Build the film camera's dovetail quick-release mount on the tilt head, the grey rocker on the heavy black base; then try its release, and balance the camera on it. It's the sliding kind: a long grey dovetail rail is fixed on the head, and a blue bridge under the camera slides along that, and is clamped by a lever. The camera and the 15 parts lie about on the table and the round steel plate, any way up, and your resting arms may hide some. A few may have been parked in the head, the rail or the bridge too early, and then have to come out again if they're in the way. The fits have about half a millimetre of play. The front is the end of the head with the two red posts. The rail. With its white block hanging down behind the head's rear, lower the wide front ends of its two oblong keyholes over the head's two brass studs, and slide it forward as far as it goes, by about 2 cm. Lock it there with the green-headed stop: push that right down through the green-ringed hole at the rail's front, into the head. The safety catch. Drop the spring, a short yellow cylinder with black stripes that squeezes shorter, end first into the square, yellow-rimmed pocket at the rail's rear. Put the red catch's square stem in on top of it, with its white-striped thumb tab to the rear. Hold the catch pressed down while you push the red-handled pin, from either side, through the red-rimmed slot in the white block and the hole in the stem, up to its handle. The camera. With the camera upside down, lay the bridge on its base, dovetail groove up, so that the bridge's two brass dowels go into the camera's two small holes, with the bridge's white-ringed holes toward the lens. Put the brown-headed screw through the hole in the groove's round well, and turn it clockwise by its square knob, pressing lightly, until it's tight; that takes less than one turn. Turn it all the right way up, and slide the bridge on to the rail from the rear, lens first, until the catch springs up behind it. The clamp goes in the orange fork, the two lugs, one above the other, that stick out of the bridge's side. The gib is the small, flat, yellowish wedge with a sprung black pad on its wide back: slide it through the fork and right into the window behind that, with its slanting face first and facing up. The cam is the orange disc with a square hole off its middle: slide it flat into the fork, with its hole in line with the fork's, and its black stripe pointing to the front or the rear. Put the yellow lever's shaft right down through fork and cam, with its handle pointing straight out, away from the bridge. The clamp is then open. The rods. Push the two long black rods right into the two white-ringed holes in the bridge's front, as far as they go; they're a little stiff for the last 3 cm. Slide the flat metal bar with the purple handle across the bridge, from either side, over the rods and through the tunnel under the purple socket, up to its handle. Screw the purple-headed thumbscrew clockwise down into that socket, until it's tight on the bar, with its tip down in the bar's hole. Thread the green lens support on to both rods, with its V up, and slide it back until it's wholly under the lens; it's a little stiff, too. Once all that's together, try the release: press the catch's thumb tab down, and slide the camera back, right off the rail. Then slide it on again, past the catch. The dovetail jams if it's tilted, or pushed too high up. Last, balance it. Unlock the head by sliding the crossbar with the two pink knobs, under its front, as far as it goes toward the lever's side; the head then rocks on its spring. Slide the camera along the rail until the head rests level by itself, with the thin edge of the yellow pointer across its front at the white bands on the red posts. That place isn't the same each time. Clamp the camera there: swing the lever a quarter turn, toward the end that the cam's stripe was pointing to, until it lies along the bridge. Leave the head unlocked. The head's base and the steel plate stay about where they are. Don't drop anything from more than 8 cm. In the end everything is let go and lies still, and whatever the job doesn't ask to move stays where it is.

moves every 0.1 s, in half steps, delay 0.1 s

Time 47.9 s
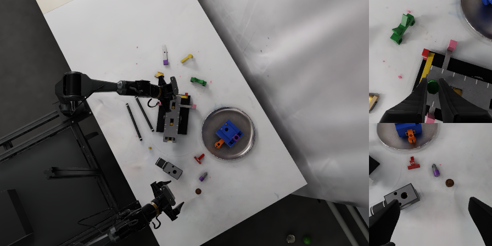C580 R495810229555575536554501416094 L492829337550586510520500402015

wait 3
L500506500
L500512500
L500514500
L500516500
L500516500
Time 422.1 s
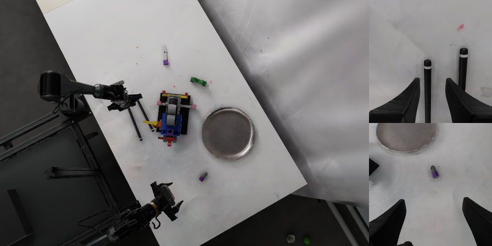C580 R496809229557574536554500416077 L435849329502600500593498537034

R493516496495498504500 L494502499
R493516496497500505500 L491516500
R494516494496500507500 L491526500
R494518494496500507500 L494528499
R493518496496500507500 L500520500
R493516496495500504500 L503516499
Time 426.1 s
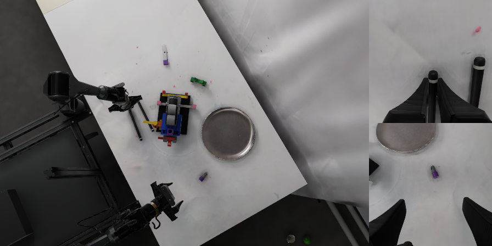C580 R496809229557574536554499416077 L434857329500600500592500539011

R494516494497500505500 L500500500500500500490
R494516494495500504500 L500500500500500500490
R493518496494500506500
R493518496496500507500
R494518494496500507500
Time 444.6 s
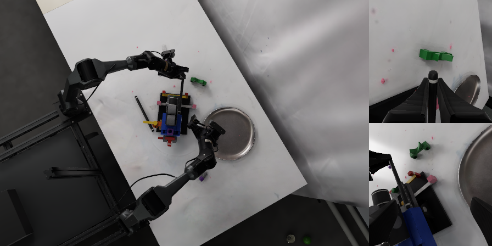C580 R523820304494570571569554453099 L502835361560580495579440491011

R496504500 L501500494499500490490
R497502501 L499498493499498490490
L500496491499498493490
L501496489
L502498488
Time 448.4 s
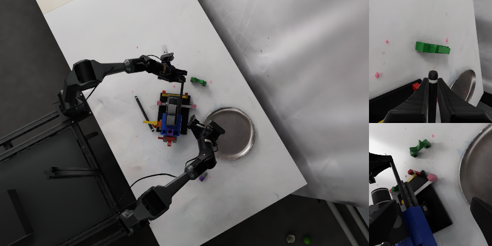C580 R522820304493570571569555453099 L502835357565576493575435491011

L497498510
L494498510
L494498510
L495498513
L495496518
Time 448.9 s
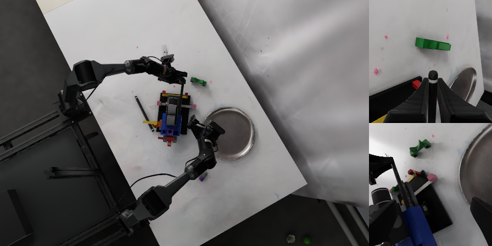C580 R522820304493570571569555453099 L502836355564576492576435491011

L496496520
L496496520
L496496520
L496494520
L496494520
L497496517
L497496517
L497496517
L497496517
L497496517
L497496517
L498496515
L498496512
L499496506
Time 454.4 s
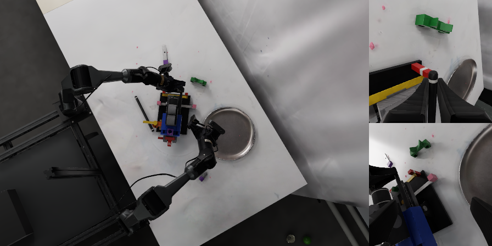C580 R522820304493570571569555453099 L500835345565576494575434493011

L500502496
hold
hold
hold
L500502500500500500514
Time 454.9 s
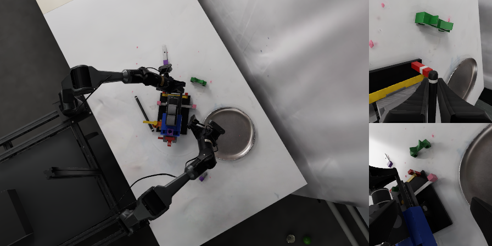C580 R522820304493570571569555453099 L500835344565576493575435493011

L500502500500500500513
L500500500500500500507
hold
hold
hold
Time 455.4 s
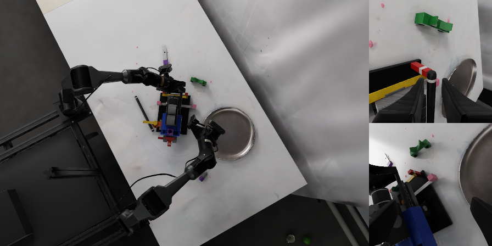C580 R522820304493570571569555453099 L501835344565575494575434493023

L501504514499502506500
L504506530497504510500
L503506524497506510500
L500512530496506511500
L500514530495506513500
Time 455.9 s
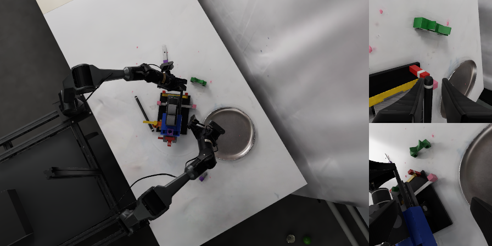C580 R522820304493570571569555453099 L502834347563577492577436493023

L501512528495506513500
L497512526496504511500
L496512523497504510500
L496512516496504507500
L498514515492506514477
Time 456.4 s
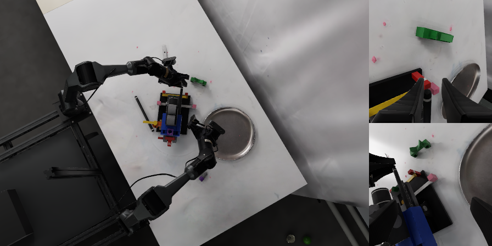C580 R522820304493570571569555453099 L503835352559580488580440493023

L499514513491510520477
L496514511492510518490
L493516508492508518500
L494516506491508520500
L495514504493506517500
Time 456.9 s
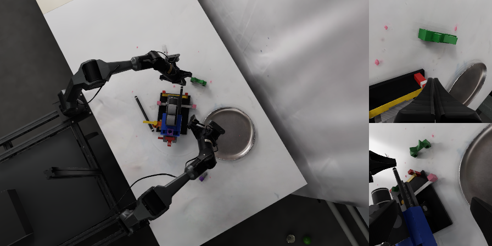C580 R522820304493570571569555453099 L504836353551584481584447491000

L491512504496504511500
L491512504496502507500
L493510505
L494510506
L494508506
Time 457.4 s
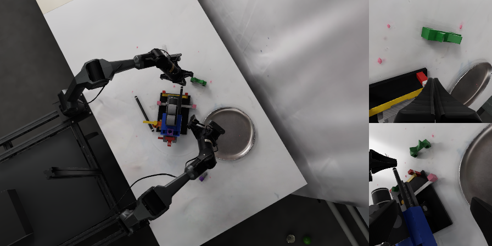C580 R522820304493570571569555453099 L504836353547586479586450491000

L495508504
L494508503
L494508503
L494508503
L494508503
L494508503
L496508503
L497506501
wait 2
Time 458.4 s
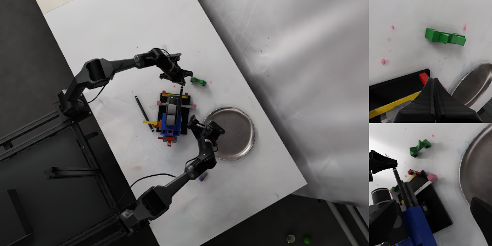C580 R522820304493570571569555453099 L503837354546586478587452492000

hold
L501500494
L502500488
L502500485
L500500479
L499500477
L501498478
L502494480
L502494480
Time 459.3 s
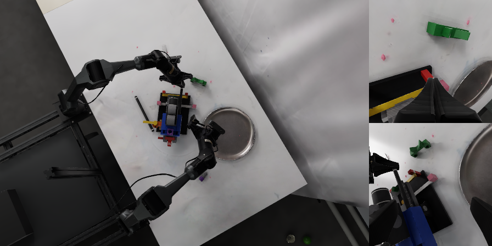C580 R522820304493570571569555453099 L502838351544587477588453491000

L501496482
L501498478
L499498472
L499498472
L500498468
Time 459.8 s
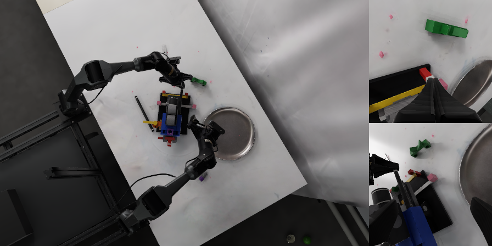C580 R522820304493570571569555453099 L502838350546586478587452492000

L498500467
L500502468
L498502467
L498502462
L497502460
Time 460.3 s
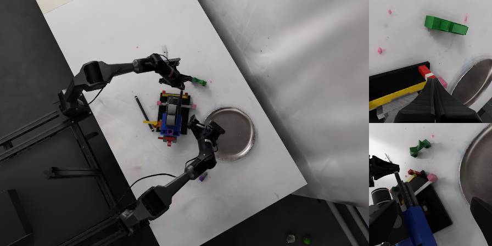C580 R522820304493570571569555453099 L502838348547586479587451492000

L498502458
L498502462
L498500471
L498498474
L499498472
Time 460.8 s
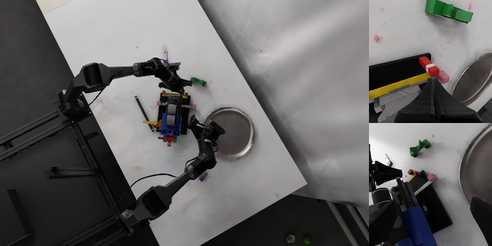C580 R522820304493570571569555453099 L502838343545586478587452491000

L500498475
L500498470
L499498465498502499500
L498500462
L498500458
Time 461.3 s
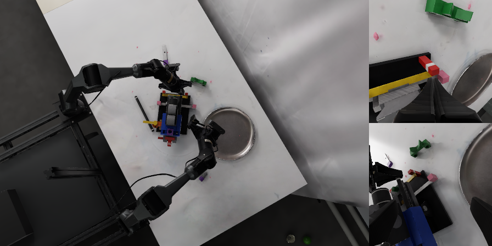C580 R522820304493570571569555453099 L502838343546586480587451492000

L498500451
L498500451496504503500
L497500452496506503500
L497500452496506503500
L498500453495506502500
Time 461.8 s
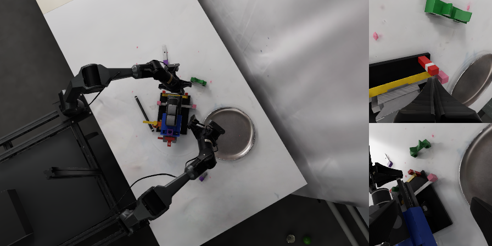C580 R522820304493570571569555453099 L502838343547586481587451492000

L497500452495506502500
L497500452495506502500
L497500452495506502500
L497500455495506502500
L497500457494506503500
L497500457495506502500
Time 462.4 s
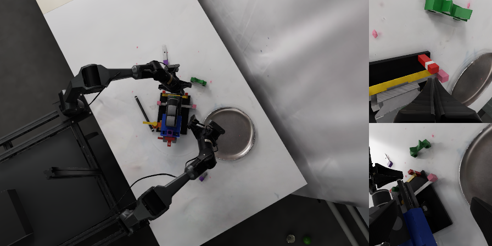C580 R522820304493570571569555453099 L502838342547586481587451492000

L498500458495504502500
L499500461496504503500
L497500460496504503500
L498500458495506502500
L498500453497506501500
L500500447497506501500
L498502442496506503500
L497502436495506502500
L497502436495506502500
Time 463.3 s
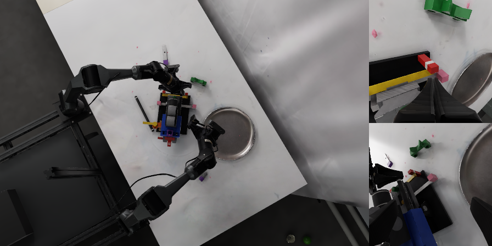C580 R522820304493570571569555453099 L502838342548586482587450492000

L497502439495506502500
L497502439494506503500
L499502440494508503500
L497502439494508503500
L499502440494508503500
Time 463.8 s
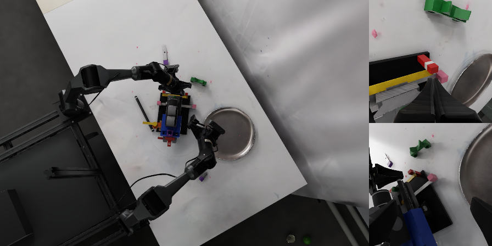C580 R522820304493570571569555453099 L502838342548586483586450493000

L499502440494508503500
L499500440495508502500
L499500440494508503500
L500500450495506502500
L503500463497506501500
L503500474498504499500
L503500483500502500500
L503498495
L503498504500500500500
L506488526
L508480548501498498500
L472478542494484506534
L436480529487470516534
L392494493478460527523
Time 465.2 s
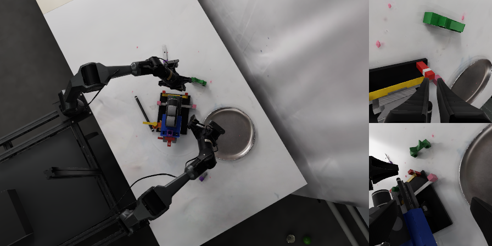C580 R522820304492570571569555453099 L501835347548586483587451497020

L363504467474456534505
L347518449476456539500
L343526445477458542500
L346534444481462542500
L348538441484466541500
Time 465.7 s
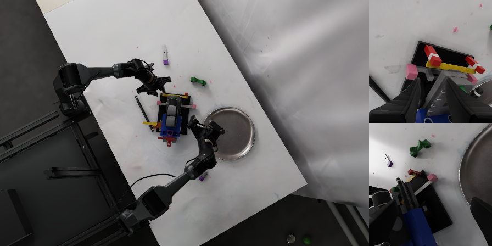C580 R522820304492570571569555453099 L473836341532593481592475531033

L369542448487474536500
L388544454490482534500
L434552466495490522500
L469560474498496512500
L492544486
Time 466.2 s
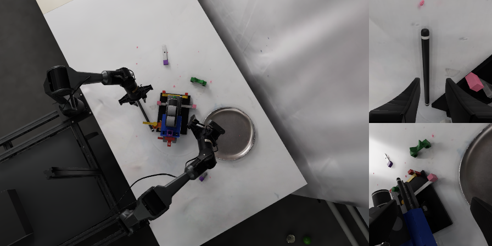C580 R522820304492570571569555453099 L450845331513596477589499545033

L499528493
L497512496
L497508496
L496508495
L496506495
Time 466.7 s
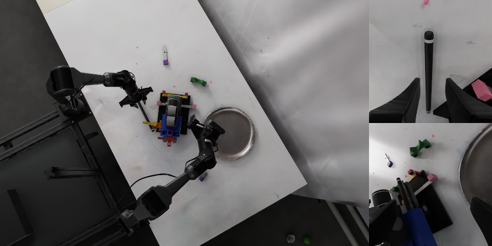C580 R522820304492570571569555453099 L450849330513596477589499546033

L494508494
L494508494
L496508495
L494506494
L494506494
L494508494
L496508495
L496508495
L494506494
L494506494
L494506494
L496506495
L496508495
L496506495
L495506497
L495506497
L497506498
L497504496
L497504496
L498516495
L502526492
L502532492
L499524493
L498520495
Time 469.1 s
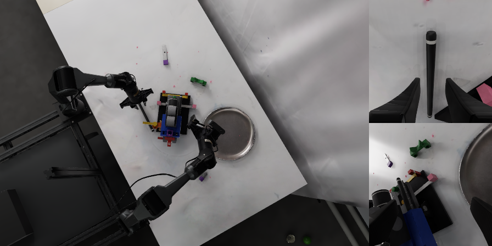C580 R522820304492570571569555453099 L450852329512596477589500546033

L498520495
L499522493
L499522493
L499522493
L500518496
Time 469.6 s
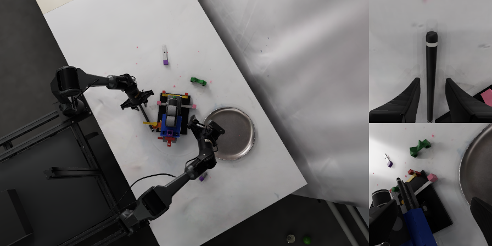C580 R522820304492570571569555453099 L450855329512596477589500546033

L499512497
L497508496
L497506496
L497506498
L497506498
L497506498
L497506498
L497506498
L497506498
L497504498
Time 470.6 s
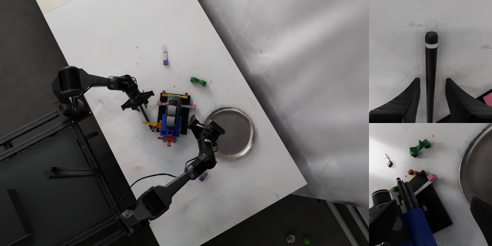C580 R522820304492570571569555453099 L451856328512597477589500546033

hold
hold
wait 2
L500500500500500500466
L500500500500500500466
L500500500500500500481
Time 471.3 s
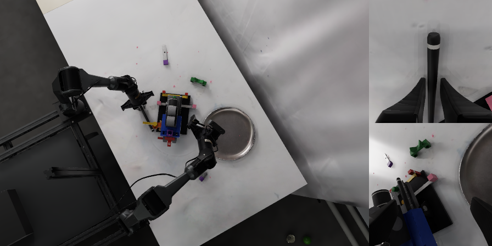C580 R522820304492570571569555453099 L450857328512597477589500545015

L500500500500500500490
L500500500500500500490
L500500500500500500490
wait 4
L500478500
L499456502
L488442530
L472436558
L478424581503504495490
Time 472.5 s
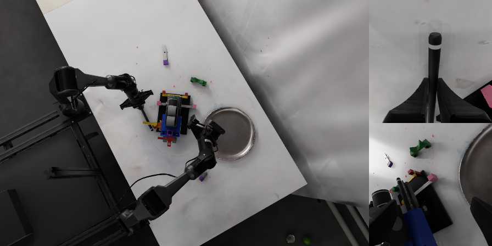C580 R522820304492570571569555453099 L449852330512596476589500546011

L486414591505512491490
L509404583508514482490
L524400573511514476490
L541388562517508469490
L551378556520504463490
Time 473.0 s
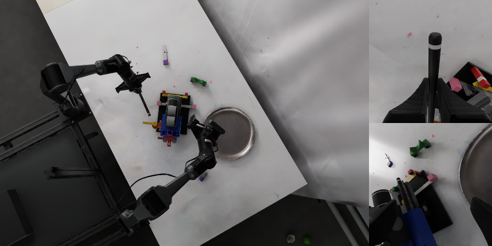C580 R522820304492570571569555453099 L450835346521595479590489541011

L553366561523502458490
L550360567525502455490
L538394588524508456490
L530428603524516461490
L530512583513528477490
